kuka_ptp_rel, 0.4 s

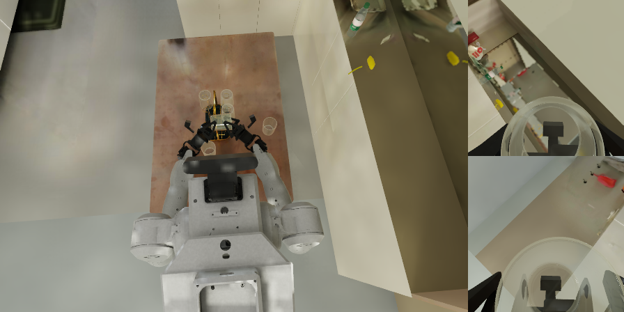R joints 9 -10 13 106 -70 -23 38, 504 -17 339, 52 72 46, 65 2 -76, 89. L joints -10 11 -11 -107 71 23 36, 504 37 335, 56 -70 44, -63 -2 78, 71. Camera -33 -21 1410, 32 -2 -95, -7 -100 -1

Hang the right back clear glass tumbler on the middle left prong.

R: PTP_REL {A1 0.79, A2 -5.72, A3 -5.38, A4 0.27, A5 -1.77, A6 -3.15, A7 1.90}
R: GRIP(90.0)
L: PTP_REL {A1 0.01, A2 2.63, A3 2.23, A4 -0.14, A5 0.92, A6 1.85, A7 0.92}
L: GRIP(56.7)
